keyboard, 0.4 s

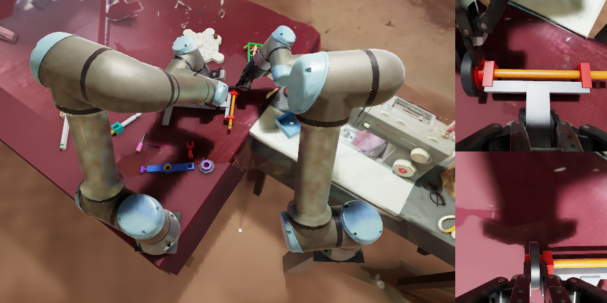R 33 916 796, -49 87 4, -12 -3 -99, 13. L -51 935 724, 34 94 -6, -11 -2 -99, 29. Camera 975, -1 88 47, 100 1 0

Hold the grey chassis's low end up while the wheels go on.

R> z13 L> a1 x29
